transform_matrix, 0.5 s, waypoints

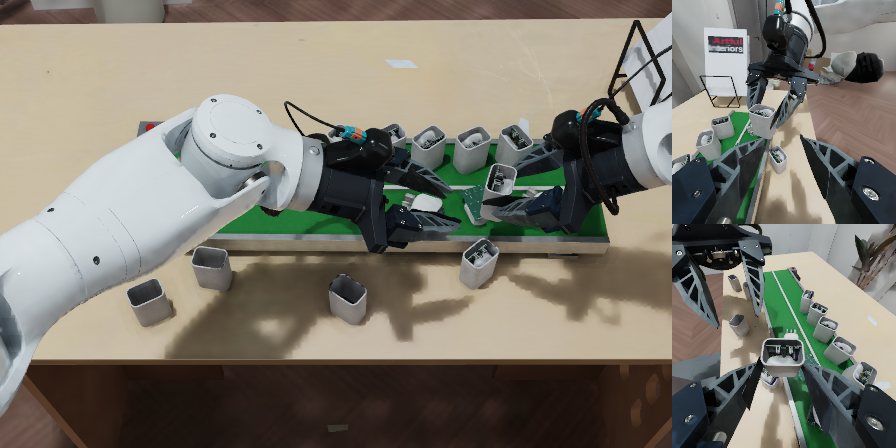R 551 -157 144, 21 69 -69, 96 -29 0, 42. L 510 -83 167, 9 -90 -43, -99 -11 2, 42. Camera 3 -3 869, 57 4 -82, 4 -100 -2
right matrix: 0.199 0.957 0.209 0.551 0.664 -0.289 0.690 -0.157 0.721 0.001 -0.693 0.144; gripper: 0.042
left matrix: 0.071 -0.993 0.093 0.510 -0.423 -0.114 -0.899 -0.083 0.903 0.025 -0.429 0.167; gripper: 0.042

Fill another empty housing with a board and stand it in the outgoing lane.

right matrix: 0.377 0.844 0.381 0.615 0.589 -0.536 0.605 -0.206 0.715 -0.004 -0.699 0.145; gripper: 0.000
left matrix: 0.201 -0.944 0.262 0.511 -0.475 -0.328 -0.817 -0.107 0.857 0.039 -0.514 0.125; gripper: 0.043
